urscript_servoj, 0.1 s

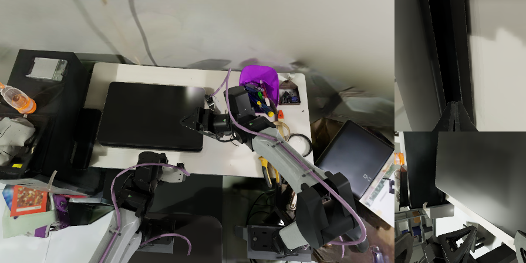R joints 28 101 68 -14 -45 45, 329 84 280, 8 85 -52, 8 -52 -85, 89. L joints -13 46 16 -15 -2 88, 244 181 191, 69 -12 -71, -70 13 -70, 0. Camera 56 58 1003, 33 1 -94, 6 -100 1
servoj([0.4945, 1.7631, 1.1845, -0.2492, -0.7884, 0.7862]) # right
rq_move(3) # right
servoj([-0.2239, 0.8053, 0.2774, -0.2649, -0.0330, 1.5404]) # left
rq_move(255) # left

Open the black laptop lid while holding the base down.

servoj([0.4819, 1.7918, 1.1372, -0.2845, -0.7597, 0.7725]) # right
